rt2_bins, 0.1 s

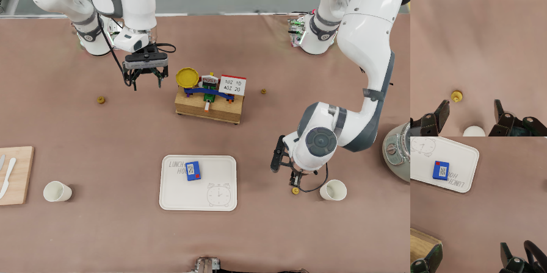R 399 -200 273, 39 -10 -92, 25 -95 21, 75. L 660 330 121, 1 13 -99, -94 34 4, 60. Camera 852 20 1050, -33 -2 -94, -1 100 -2

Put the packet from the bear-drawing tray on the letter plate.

0 145 136 117 132 131 126 26 134 132 126 131 124 113 75
